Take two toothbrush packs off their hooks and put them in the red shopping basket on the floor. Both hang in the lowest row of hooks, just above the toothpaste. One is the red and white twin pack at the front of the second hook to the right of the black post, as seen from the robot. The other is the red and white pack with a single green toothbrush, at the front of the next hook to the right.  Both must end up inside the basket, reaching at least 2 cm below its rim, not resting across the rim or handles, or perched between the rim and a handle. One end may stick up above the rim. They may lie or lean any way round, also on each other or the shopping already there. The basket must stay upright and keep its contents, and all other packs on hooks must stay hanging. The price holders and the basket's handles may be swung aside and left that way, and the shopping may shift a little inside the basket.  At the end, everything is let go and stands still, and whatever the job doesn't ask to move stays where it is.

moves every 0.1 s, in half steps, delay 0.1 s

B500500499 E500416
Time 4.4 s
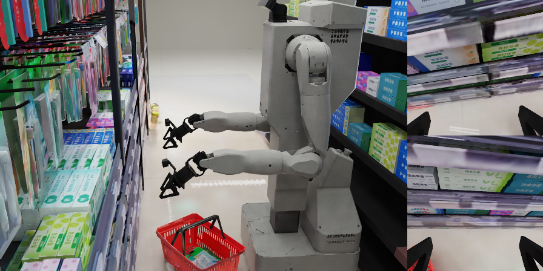C520 R443697768420560505495485599089e595668768 L453697625422561488496515599089e603668641 E500558

R498496506 E500416
R498496506 E500460
R498496506
hold
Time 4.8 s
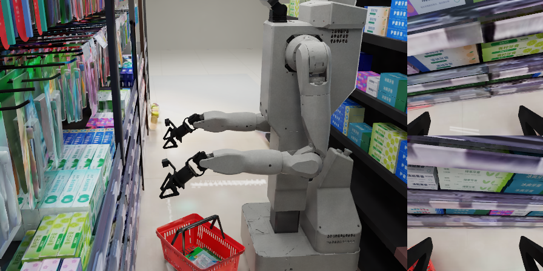C520 R443697768420560505495485599089e595668768 L453697625422561488496515599089e603668641 E500543

B500495500
B499490500
B499485500
B499481500
B499480500
B498480500
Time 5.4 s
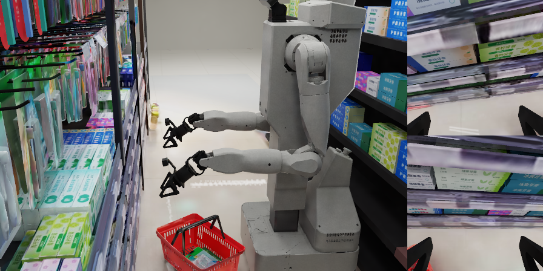C520 R443697771420560505495485599089e595668771 L452697628422561488496515599089e603668644 E500543

B498480500
B498480500
B498480500
B498480500
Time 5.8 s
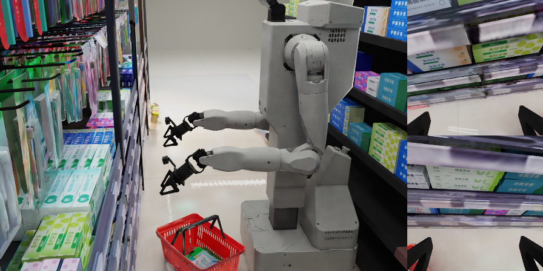C520 R443697776420560505495485599089e595668775 L452697633422561488496515599089e603668649 E500543

B498480500
B498480500
B498480500
B498480500
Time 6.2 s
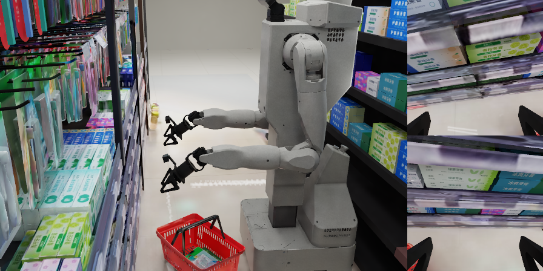C520 R443697780420560505495485599089e595668780 L452697637422561488496515599089e603668653 E500543

B498480500
B498480500
B498480500
B498480500
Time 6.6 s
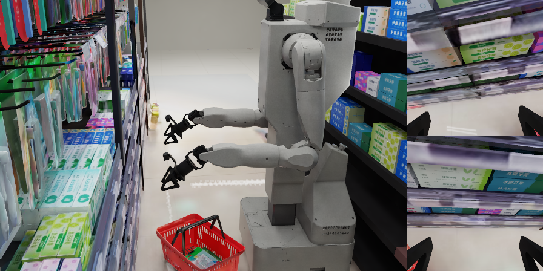C520 R443697786420560505495485599089e595668785 L452697643422561488496515599089e603668658 E500543

B498480500
B498480500
B498480500
B498480500
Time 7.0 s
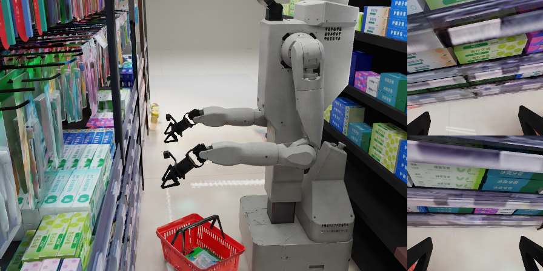C520 R442697791420560505495485599089e595668790 L452697647422561488496515599089e603668663 E500543

B498480500
B498480500
B498480500
B498480500
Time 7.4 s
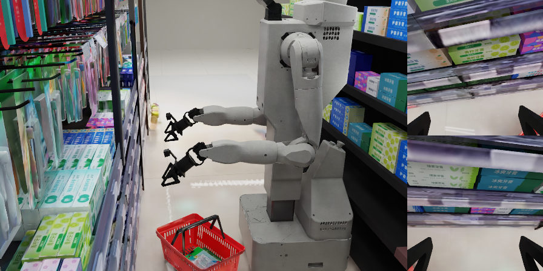C520 R442697795420560505495485599089e595668795 L452697652422561488496515599089e603668668 E500543

B498480500
B498480500
B498480500
B498480500
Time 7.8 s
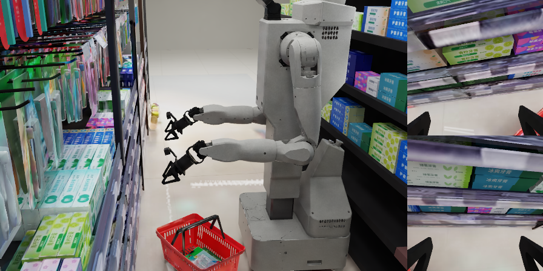C520 R442697800420560505495485599089e595668800 L452697657422561488496515599089e603668673 E500543

B498480500
B498480500
B498480500
B498480500
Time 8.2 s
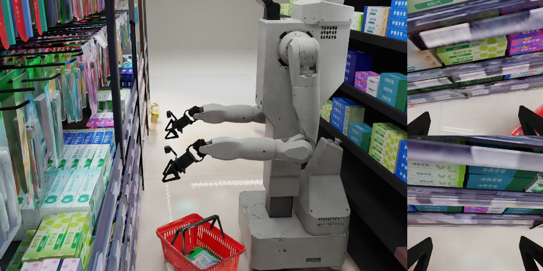C520 R442697805420560505495485599089e595668804 L452697661422561488496515599089e603668677 E500543

B498480500
B498480500
B498480500
B498480500
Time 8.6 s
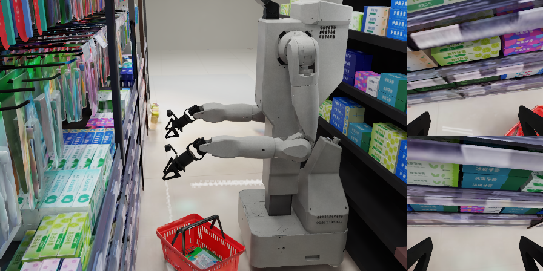C520 R442697810420560505495485599089e595668809 L452697667422561488496515599089e603668683 E500543

B498480500
B498480500
B498480500
B498480500
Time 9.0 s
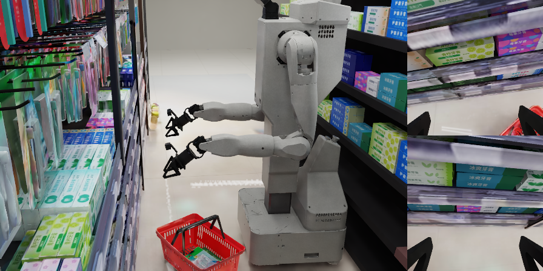C520 R442697815420560505495485599089e595668814 L452697672422561488496515599089e603668687 E500543

B498480500
B498480500
B498485500
B499490500
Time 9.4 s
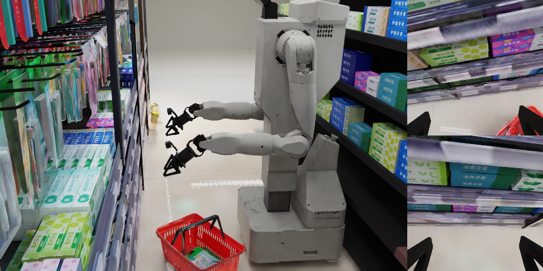C520 R442697820420560505495485599089e594668819 L452697676422561488496515599089e603668692 E500543

B499494500
hold
hold
hold
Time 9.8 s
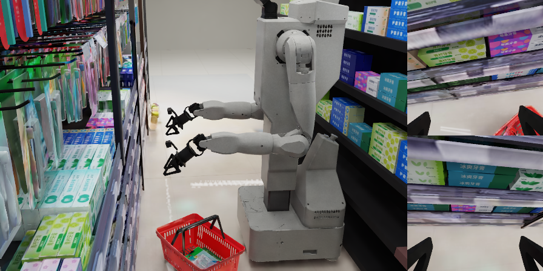C520 R442697821420560505495485599089e594668821 L452697678422561488496515599089e603668694 E500543

hold
L496474496502500506500
L495450490503500512500
L491414481503500520492
L489396479504500526492
L489388477506500528490
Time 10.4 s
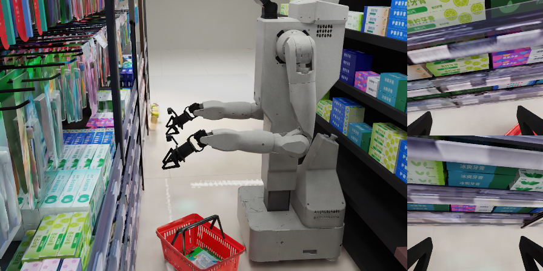C520 R442697821420560505495485599089e594668821 L451689676418556488495514599086e603668693 E500543

L489386477506500526495
L487386479504500526492
L485382481504500528495
L481382481504500530491
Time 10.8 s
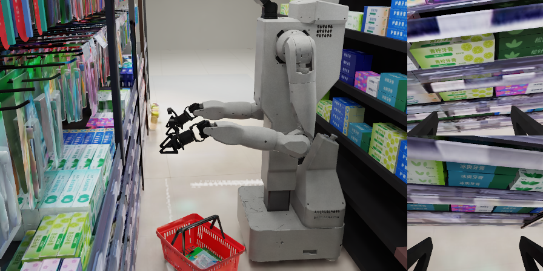C520 R442697821420560505495485599089e594668821 L449667671409540489492509599073e603668692 E500543

L479378481504500530494
L475380484504502528491
L471378484504502528495
L465378486504502530500
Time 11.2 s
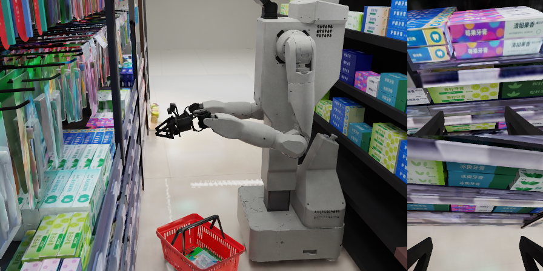C520 R442697821420560505495485599089e594668821 L444641666402520490491504599060e597668691 E500543

L461380487502502530500
L457382489500502528500
L453384489500502528500
L447386491500502528500
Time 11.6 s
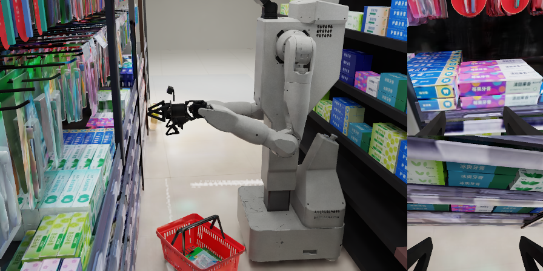C520 R442697821420560505495485599089e594668821 L437618664400500492492501600058e586666690 E500543

L442392492500500526500
L440392496500502526500
L438390496498502528500
L440396496498502526500
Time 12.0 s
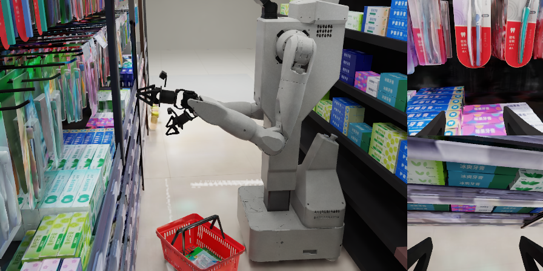C520 R442697821420560505495485599089e594668821 L426597662402482492492500600058e571662689 E500543

L444402496498502524500
L458422497499502518500
L468440498499500514500
L484468499499500508500
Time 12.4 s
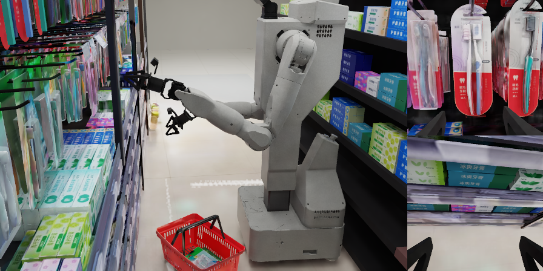C520 R442697821420560505495485599089e594668821 L417580661406467493493500600058e557657688 E500543

L492494499
hold
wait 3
L478504499
L456506497
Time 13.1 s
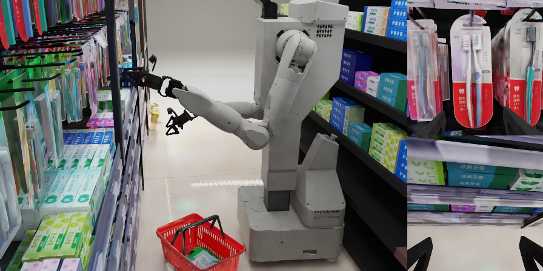C520 R442697821420560505495485599089e594668821 L415578661406465493493500600058e553655688 E500543

L434506498500502500500
L430494497
L446494496
L454494495500502500500
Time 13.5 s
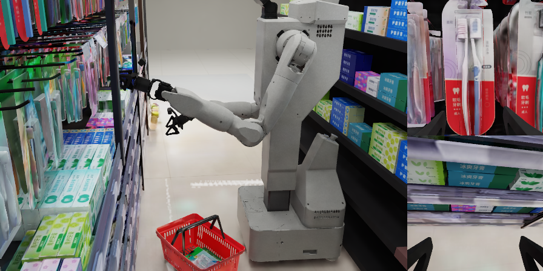C520 R442697821420560505495485599089e594668821 L403580661406466494494499600058e547651688 E500543

L458498495
L460500497
L468492498
L474492498
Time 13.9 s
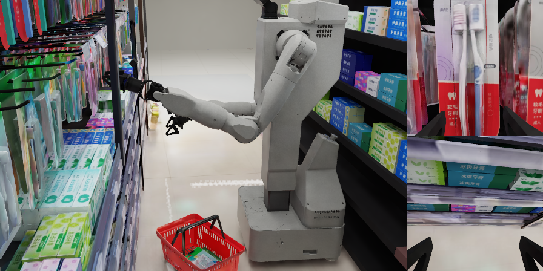C520 R442697821420560505495485599089e594668821 L395581661406466495495499600058e541647688 E500543

L478494499
L482494499
L490496501
L490494501
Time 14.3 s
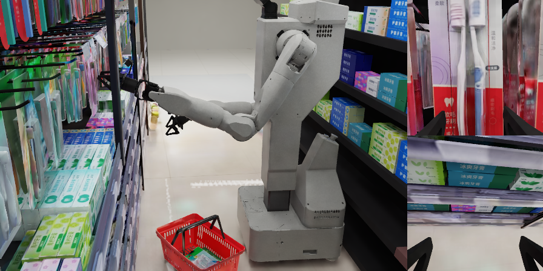C520 R442697821420560505495485599089e594668821 L391580660406466495495499600058e538645688 E500543

L488496501
L484496499
L488494499
L494494500498500500495
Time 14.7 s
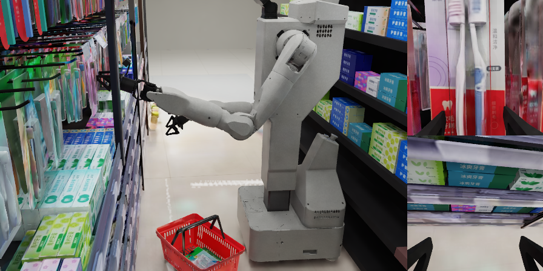C520 R442697821420560505495485599089e594668821 L389581660406466495495499600058e536643687 E500543

L498494502498502500495
L500496502500502500492
L500496498500500500492
L500496498500500502492
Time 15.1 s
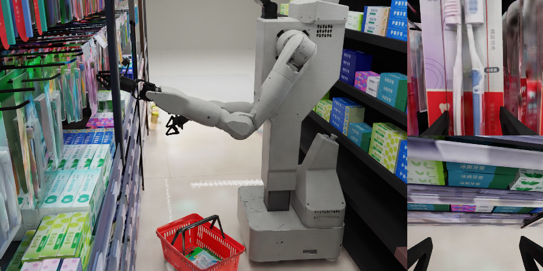C520 R442697821420560505495485599089e594668821 L388580661406466496496500600049e536643687 E500543

L500498498500500502492
L500498498500500500492
L500498500500500500492
L500498498500500500495
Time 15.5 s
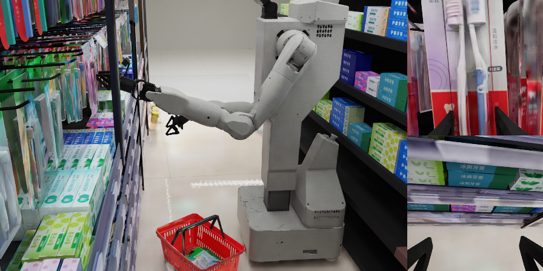C520 R442697821420560505495485599089e594668821 L388580661406465496496500600041e536643687 E500543

L500496498500500500495
L500496500500500500506
L500496500
L500496498
hold
L512496501
L524496504
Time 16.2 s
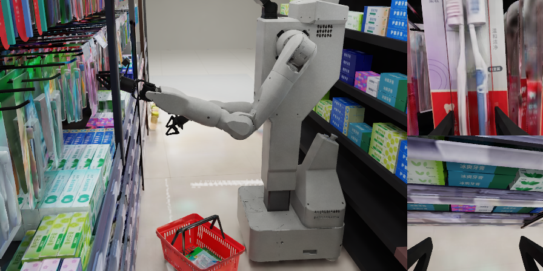C520 R442697821420560505495485599089e594668821 L388580661406465496496500600040e536643687 E500543

L532496506
L532500502
L532498502
L532492502
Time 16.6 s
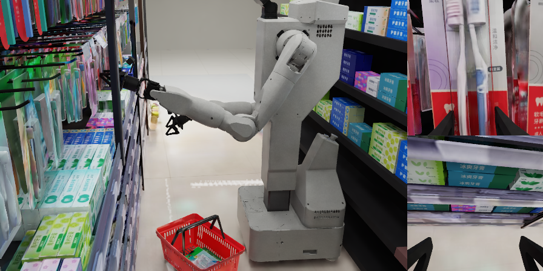C520 R442697821420560505495485599089e594668821 L393579662406466496496500600040e539646688 E500543

L532490504
L530490502
L532494502
L532496502
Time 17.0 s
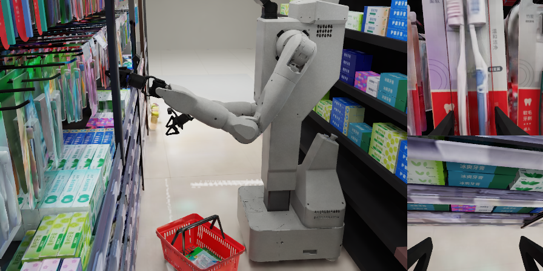C520 R442697821420560505495485599089e594668821 L398577662406465496496500600040e542648688 E500543

L536506504
L538514502
L552526505
L564536506
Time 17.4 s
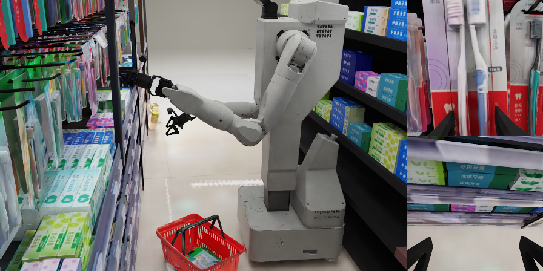C520 R442697821420560505495485599089e594668821 L405577663406465497496501600040e547651688 E500543

L550532505
L546540505500498494500
L552540505501498492500
L558536506501498492500
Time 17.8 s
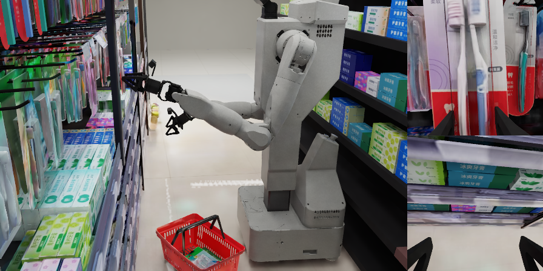C520 R442697821420560505495485599089e594668821 L414583664406467496495501600040e557657688 E500543

L554554502501498486500
L554560504501498484500
L556560504501498484500
L536542502501498490500
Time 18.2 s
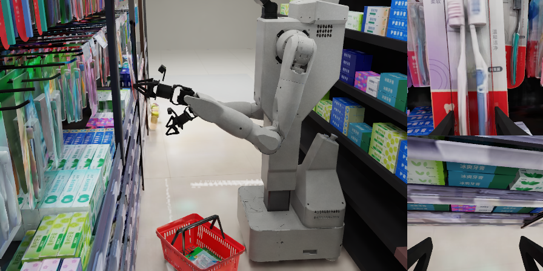C520 R442697821420560505495485599089e594668821 L426592664403476495494502600040e569662689 E500543

L536542502503498490500
L544546503503498486500
L554554504501498484500
L536546502501498488500
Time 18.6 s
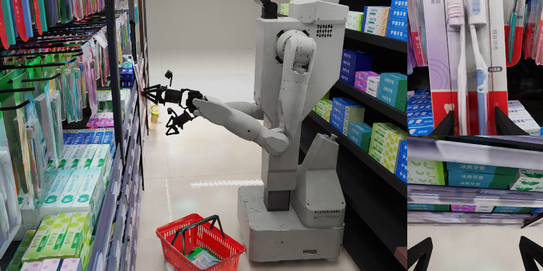C520 R442697821420560505495485599089e594668821 L434601665401484494493501600040e578665690 E500543

L534546502503498488500
L540548503503498486500
L548556505503496486500
L532548502501496490500
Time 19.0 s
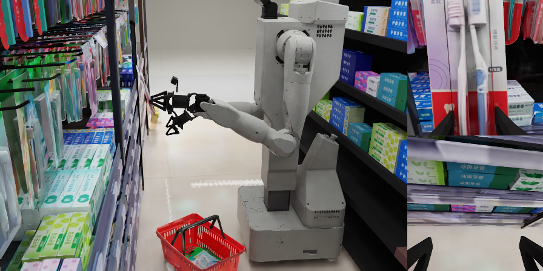C520 R442697821420560505495485599089e594668821 L440608665401492493493501600040e586667691 E500543

L530550504503498488500
L536552504503498486500
L546558505503496486500
L532548504503496490500
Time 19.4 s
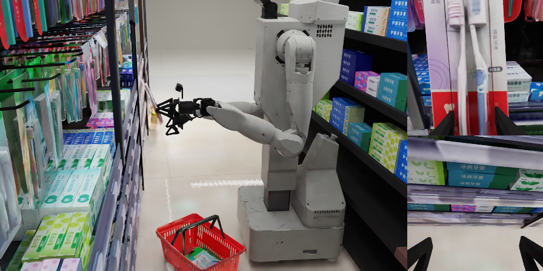C520 R442697821420560505495485599089e594668821 L448620666400501491491499600040e596668693 E500543

L530550506503496488500
L532554506503496488500
L540562507503496486500
L530552504503496488500
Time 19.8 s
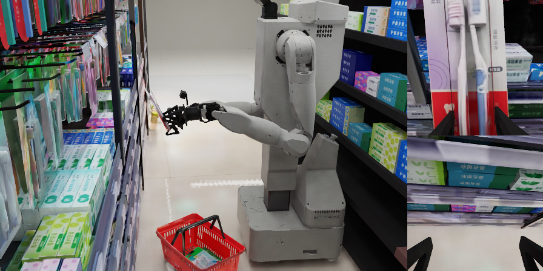C520 R442697821420560505495485599089e594668821 L454630667401509488488498599040e604669696 E500543

L528548506503496490500
L530552506503496488500
L536564508505494486500
L526550508503496490500
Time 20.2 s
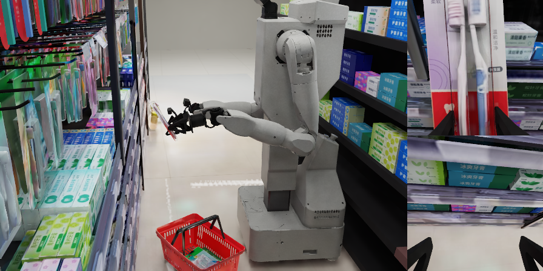C520 R442697821420560505495485599089e594668821 L458638667402516486486498599040e610668699 E500543

L525550510503496490500e534496506
L528558508503496488500e536496504
L536570506505496484500
L526552504505498488500
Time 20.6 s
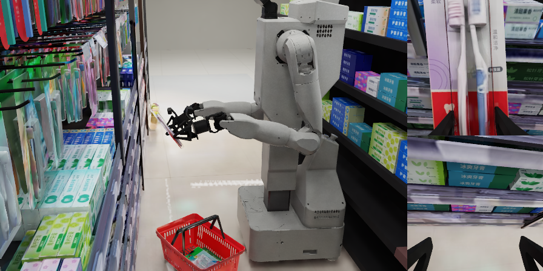C520 R442697821420560505495485599089e594668821 L463649669404524483482497598040e617668702 E500543

L526550504503496490500
L528558506505494488500
L536572508505494486500e538492506
L526554508505496490500e531494492
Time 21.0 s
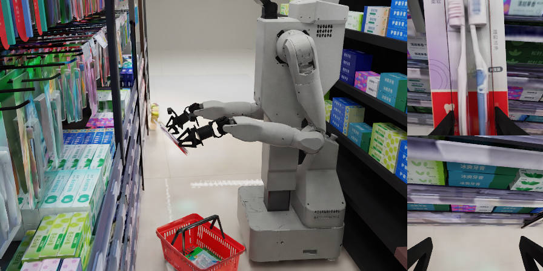C520 R442697821420560505495485599089e594668821 L469660670407533481479496598040e623667704 E500543

L526552508503498488500
L530556502503496488500
L536566504503494486500
L528550506503496490500
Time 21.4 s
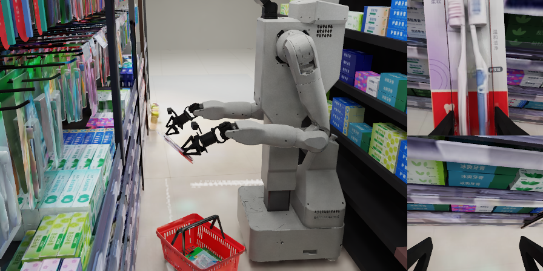C520 R442697821420560505495485599089e594668821 L473670672410539481477495597040e627666705 E500543

L526552508505496488500e522494497
L530560508505496486500e524494494
L533568510505496486500
L526548504501498490500
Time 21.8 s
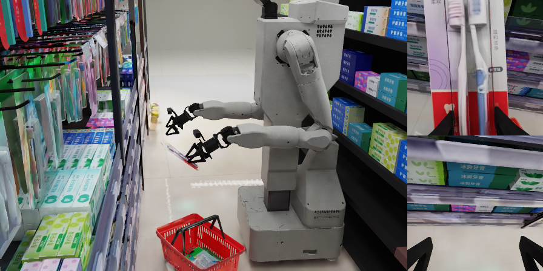C520 R442697821420560505495485599089e594668821 L479682674415547479473494596040e632665706 E500543

L528554502503496488500
L532560506503496486500
L536570508505494486500e522494497
L528550506505496490500e519494487
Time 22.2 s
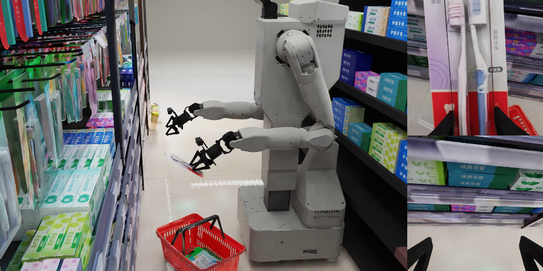C520 R442697821420560505495485599089e594668821 L484692674419554477470495595040e635664707 E500543

L530554508503498488500
L530556502501496488500
L534566504503494486500
L526548506503496490500
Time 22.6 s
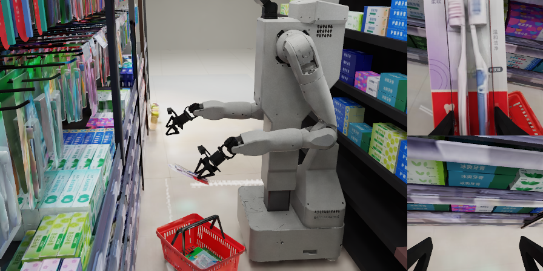C520 R442697821420560505495485599089e594668821 L489702676423560478468494595040e637663707 E500543

L528550508505496488500e511496491
L532560508505496486500e511496487
L533568510505496486500
L526548502501498490500
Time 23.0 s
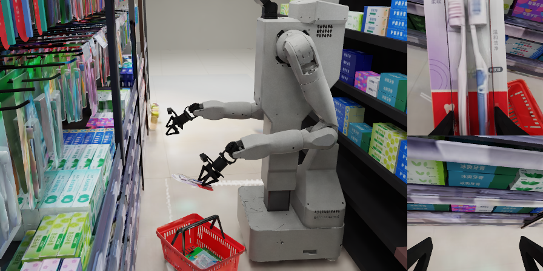C520 R442697821420560505495485599089e594668821 L493712677429567477464494593040e639663707 E500543

L528548504503496488500
L532556506503496488500
L536568508503494486500e504498494
L526550508503496490500e505500486
